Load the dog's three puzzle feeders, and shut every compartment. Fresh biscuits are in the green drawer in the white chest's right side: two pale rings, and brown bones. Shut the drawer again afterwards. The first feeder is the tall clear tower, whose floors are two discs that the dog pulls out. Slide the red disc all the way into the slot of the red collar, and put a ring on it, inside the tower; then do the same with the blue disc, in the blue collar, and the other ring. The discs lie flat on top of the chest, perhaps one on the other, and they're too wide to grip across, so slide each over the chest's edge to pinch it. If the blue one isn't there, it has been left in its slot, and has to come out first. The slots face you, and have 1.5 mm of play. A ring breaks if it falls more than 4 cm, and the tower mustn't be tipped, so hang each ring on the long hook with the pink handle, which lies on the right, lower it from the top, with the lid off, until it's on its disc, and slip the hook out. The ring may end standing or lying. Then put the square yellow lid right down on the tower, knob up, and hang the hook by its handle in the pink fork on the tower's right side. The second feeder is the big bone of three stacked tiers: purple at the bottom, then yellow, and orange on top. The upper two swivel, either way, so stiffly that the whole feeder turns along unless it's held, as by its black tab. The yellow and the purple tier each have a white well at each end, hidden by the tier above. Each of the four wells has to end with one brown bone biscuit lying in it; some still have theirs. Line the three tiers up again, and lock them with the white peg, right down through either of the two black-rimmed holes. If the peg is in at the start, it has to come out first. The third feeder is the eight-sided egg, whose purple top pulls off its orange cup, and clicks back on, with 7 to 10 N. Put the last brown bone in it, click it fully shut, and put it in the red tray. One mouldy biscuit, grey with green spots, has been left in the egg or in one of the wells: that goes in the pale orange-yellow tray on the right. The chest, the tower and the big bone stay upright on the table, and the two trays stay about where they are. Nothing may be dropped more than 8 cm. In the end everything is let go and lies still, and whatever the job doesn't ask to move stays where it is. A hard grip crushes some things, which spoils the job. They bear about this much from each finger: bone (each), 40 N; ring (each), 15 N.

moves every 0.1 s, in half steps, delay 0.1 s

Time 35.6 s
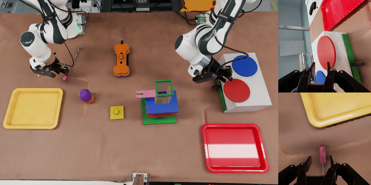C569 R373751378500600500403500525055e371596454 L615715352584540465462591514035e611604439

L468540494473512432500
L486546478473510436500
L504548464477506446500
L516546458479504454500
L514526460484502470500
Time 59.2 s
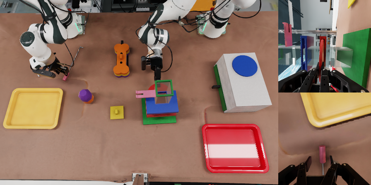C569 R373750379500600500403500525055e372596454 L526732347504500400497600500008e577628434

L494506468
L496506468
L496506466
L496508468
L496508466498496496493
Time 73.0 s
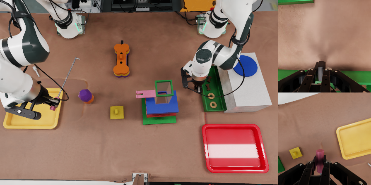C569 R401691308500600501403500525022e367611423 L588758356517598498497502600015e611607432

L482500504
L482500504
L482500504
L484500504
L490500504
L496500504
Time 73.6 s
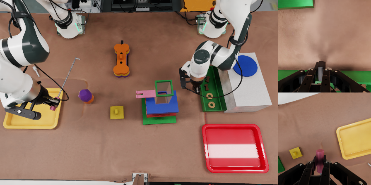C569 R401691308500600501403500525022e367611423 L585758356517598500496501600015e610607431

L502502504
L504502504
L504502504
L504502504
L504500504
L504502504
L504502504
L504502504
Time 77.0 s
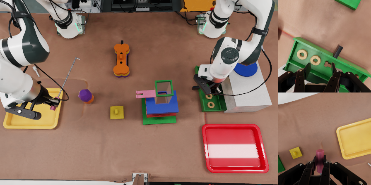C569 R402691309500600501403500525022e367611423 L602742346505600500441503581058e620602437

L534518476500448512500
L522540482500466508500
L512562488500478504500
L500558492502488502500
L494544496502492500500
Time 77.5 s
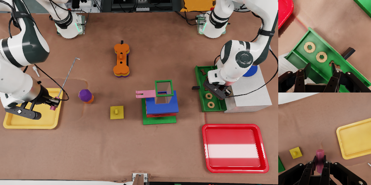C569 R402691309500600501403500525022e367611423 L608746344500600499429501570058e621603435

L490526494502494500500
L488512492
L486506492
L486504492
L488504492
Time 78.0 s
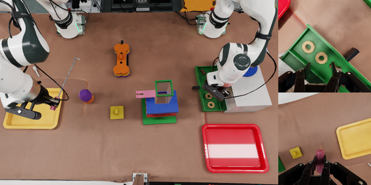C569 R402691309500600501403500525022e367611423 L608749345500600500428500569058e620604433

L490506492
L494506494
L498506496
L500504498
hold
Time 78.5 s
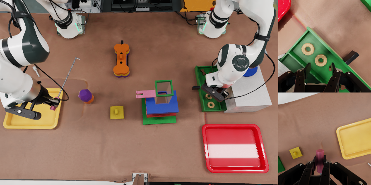C569 R402691309500600501403500525022e367611423 L607750343500600500427500568058e619605432

hold
L500496504
L500496504
L500496504
L500496504
L500496504
L500496502
L500496502
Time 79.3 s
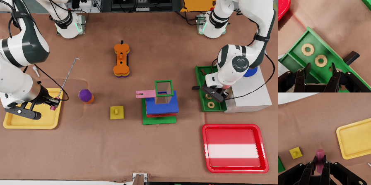C569 R402691309500600501403500525022e367611423 L607750343500600500427500568058e619605431

L500496502
L500496502
L500496502
L500496502
hold
R510498506498500502490 L502506502
R522496510 L502516500
R548490521496500504490 L504528500
R568484531492500506490 L504538500
R599476549488502510490 L506548498
R621468565486502514490 L506554496
R639462580482500518490 L506554492
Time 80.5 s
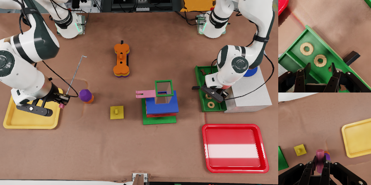C569 R421688314500600499403500522022e373609425 L607753344500600502426499567058e618606430

R645462586480500522490 L506552490
R647462588478500524490 L506546490
R645464586476500524490 L506542488
R643464584478500524490 L504532488496504500500
R643464580478500524490 L504526488496504502500
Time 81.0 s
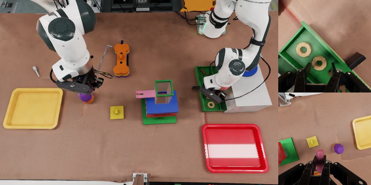C569 R451682329491599490402493520022e383608430 L607757345501600502425499567058e617608427

R645460572478500522490 L504522488
R655458564478500520490 L506520488
R663460558472500514490 L506520488
R669462552464498508490 L506520488
R654464540448496499490 L506518490498504500484
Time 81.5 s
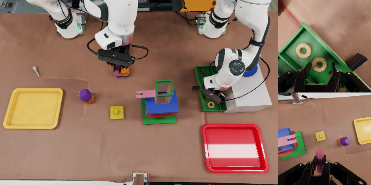C569 R484673348480594473403484518022e396610434 L607759344500600500426500567058e617609426

R634460534436496493490 L504514494500504500484
R602456525428494487490 L500508496500502500484
R576456521424492483490 L498502496
R544456519420490483490 L498498496
R522454520418488483490
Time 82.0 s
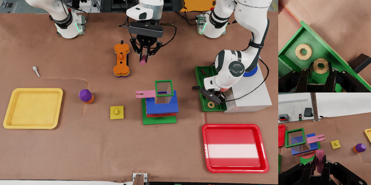C569 R507667352489579440401499517022e402609439 L608760343500600500427500568042e617610425

R508456522418488481490
R504456526420486481490
R506458530422486481490
R510460532422484481490
R512462534428484481490 L500484502
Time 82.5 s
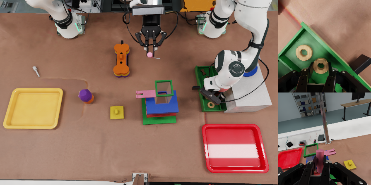C569 R513659354501537407402518506022e400604448 L607760343500600500427500568042e617610425

R512466534432484483490 L500470502
R508468530444486487490 L500438502
R508470528452488489490 L502408506
R506480522468490492490 L494366520
R506490518480490494490 L488334532
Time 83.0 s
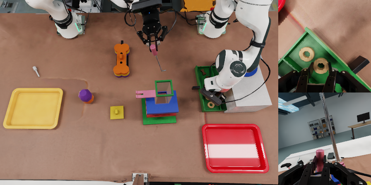C569 R515654357506508401403525496022e401604450 L606753341498600500427499568042e619607429

R506498514490492496490 L461326562500504496500
R506500510492492496490 L437328587500506496500
R504500510494492498490 L417346611500508496500
R506500512494492498490 L407360627500510496500
R502502510496492498490 L403374629498508502500
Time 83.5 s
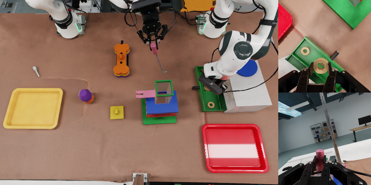C569 R515654358508505400404526493022e401604451 L589722352497600501432497573042e626598449

R502502510496494498490 L403382625496504508500
R500500508 L413406605496496528500
R498496506 L417430589497488546500
R498494504 L435460569499482560500
R496492502 L447482549497482564500
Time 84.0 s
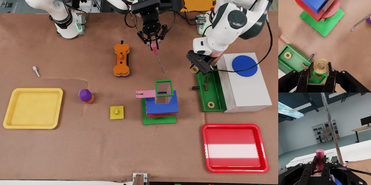C569 R516655359510503401404526491022e401604451 L570707365477597499432484572042e632594463

R496492502 L458498536499480566500
R496494500 L460504530501482566500
R496498498 L460506526503482566500
R496502498 L458506524505484566500
R498504496 L456506523507484566500
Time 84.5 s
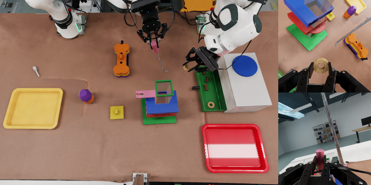C569 R516654359511503401404526490022e401603451 L560708366437577494438454563042e637595464

R498504496 L454510519509486566500
R498502496 L452516517511490562500
L452520511513494558500
L448526505510496542500
L444530503508498530500
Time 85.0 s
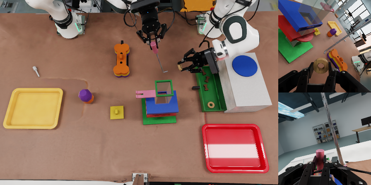C569 R515654359511503401404526491022e400603451 L552709368411545490457429556042e635595457

L454524501506500516500
L468514502504502508500
L484504502
L492496504
L494492506
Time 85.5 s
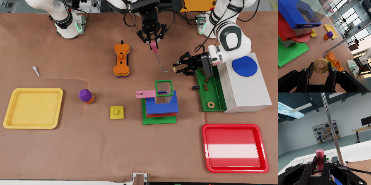C569 R515654359511503401404526491022e400603451 L547713367409541490461426555042e628596451

L496492508
L496494508
L496498508
L498498508
L500500506
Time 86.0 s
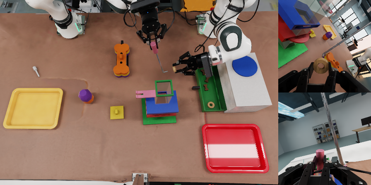C569 R515654359511503401404526491022e400603451 L546712368408539491462425555042e628596451

L502500504
L502500504
L502500504
L502500504
L502500504
L502500504
L500500504
hold
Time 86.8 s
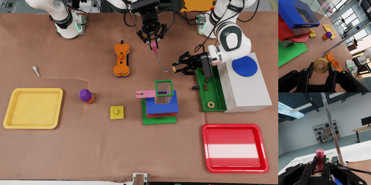C569 R515654359511503401404526490022e400603451 L546713368408539491463425554042e628596451

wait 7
L490496494
L480494488
L470494480
L462494472
L468496472
L478504474
L486512478
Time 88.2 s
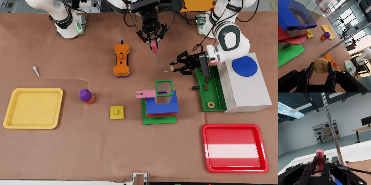C569 R515654359511503401404526490022e400603451 L543710367408538492464424554042e627596451

L490516478
L484520478
L476524478
L472528480
L468528482
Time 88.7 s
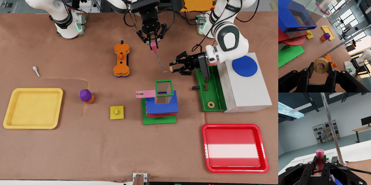C569 R515654359511503401404526491022e400603451 L540711367408538492464424553042e625597450

L476526484
L478524484
L480522484
L482520484
L480520484
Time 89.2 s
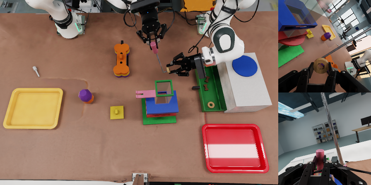C569 R515654358510504401404526491022e400603451 L538712366408538491463423553042e622598449

R504500502 L476522486
R506500504 L474524488
R506500504 L476522488
R506500504 L480520490
R506498504 L484520490
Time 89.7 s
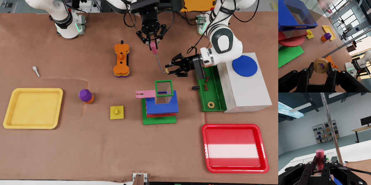C569 R515654358510504401404526491022e400603451 L536713365408538491463423552042e621598448

R506498504 L486518490
R504498502 L488518490
L488518490
L488518490
L492516494
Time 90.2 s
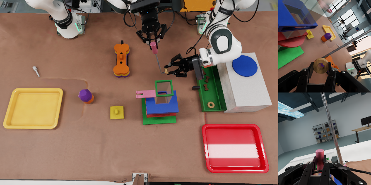C569 R515654359511504401404526491023e400603451 L535714365408539491463424554042e619598447

L494512496
R498502494 L500502498
R494504492 L506492498
R494504492 L510490500
R496504494 L510490500
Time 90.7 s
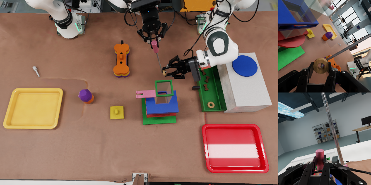C569 R516654359511503401404527491023e400603451 L533716364409540492462425554042e616599446

R496504494 L510490502
R496504494 L510490502
R498504496 L508490504
L506490504
L504490506
L504492508
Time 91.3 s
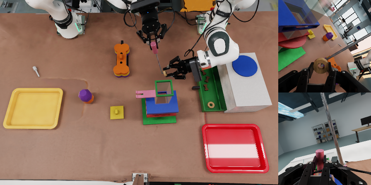C569 R515654358510503401404527491023e400604451 L534716363409540491462425554042e617599446

R502502504 L502494510
R502502504 L502496510
R502502504 L502498508
L500500504
hold
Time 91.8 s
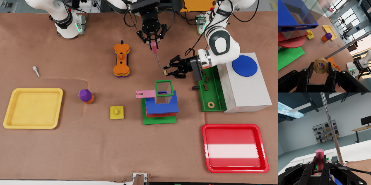C569 R515654359510504401404526491023e401604451 L534715364408539491463424554042e618599447

hold
hold
hold
L500504500500502498521
L500504500500502498521
L500502500500502498520
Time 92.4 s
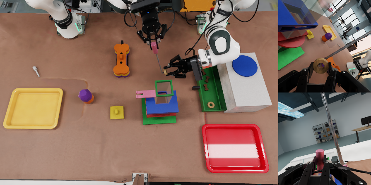C569 R515654359510504401404526491023e401604451 L534715364408539491463425554055e618599447

L500502498500500500507
hold
hold
hold
hold
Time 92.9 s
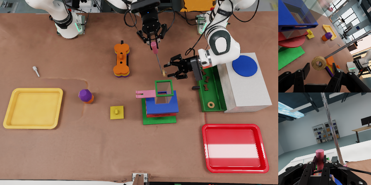C569 R515654359511503401404526491023e401604451 L535715364408539491463425554062e619599447

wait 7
L512494500
L526488502
L554476503502500502500
L580462507504500502500
L600454497520492514500
L610450489534484526500
L604460483542480532500
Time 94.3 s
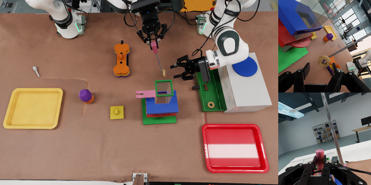C569 R515654359511503401404526491023e401604451 L547711361407536490464420549062e623598447

L594474479544482531500
L572488483540486526500
L554500483536490520500
R500486498500500502490 L530514490526496510500
R500472498 L514516494518500504500
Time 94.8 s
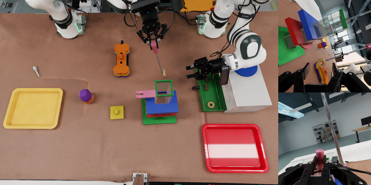C569 R515654359511503401404526491022e400603452 L562705357403520486477407527062e626598445

R500442496500498506490 L504516496512502500500
R500414494500496508490 L500512494508502498500
R500388494500494512490 L500510494506502498500
R500376494502492512490 L502508494506502498500
R498374494504492514490 L502508496
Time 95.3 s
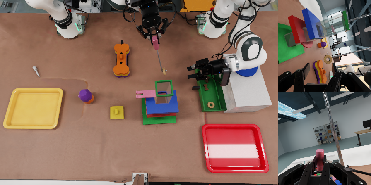C569 R516638358513500401403522487022e397601455 L562706356403520487477406524062e625599442

R498376496506494514490 L502508498
R498378496506494514490 L500506500
R500380494506494512490 L498504502
R502380488506492512490 L496500504
R504382482506492514490 L496498504
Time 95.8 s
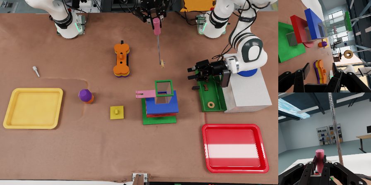C569 R516617358517500401403515483022e392598459 L562708356403521488477405523062e624600441

R512388462504492514490
R517396446504492514490
R529428418504490514490
R541460396504490514490
R551492381506490512490
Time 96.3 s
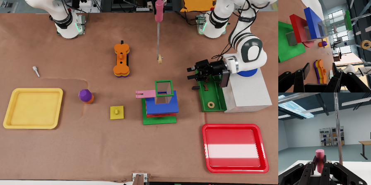C569 R516598350521499402402506479022e391599457 L562708356403521488477405523062e624600441

R557512375506492510490
R555518381504492508490
R549516391502492506490
R539516404500494504490
R531514412
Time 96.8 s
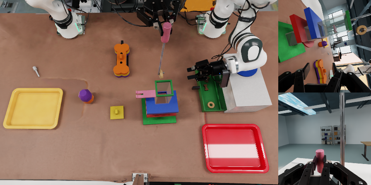C569 R521603329523502403403502477022e398605445 L562708356403521488477405523062e624600441

R525506438
R524498462
R522492480
R520488490
R516490492
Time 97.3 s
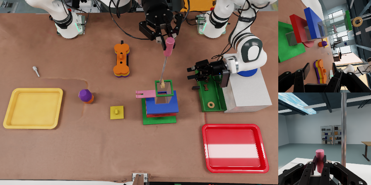C569 R523604324524502403403502476022e401608440 L562708356403521488477405523062e624600441

R512496494
R508500496
R506504498
hold
hold
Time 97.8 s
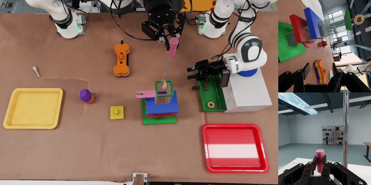C569 R524604323525502403403501475022e402609439 L562707356403521488477405523062e624600442

R496498502
R496498502
R496498502
R496498502
R496500502
R496500502
R496500502
R496500502
R496500502
R496500502
R496500502
R496500502
R496500502
R496500502
R496500502
R500506502
R504512500
R506528500
R508542500
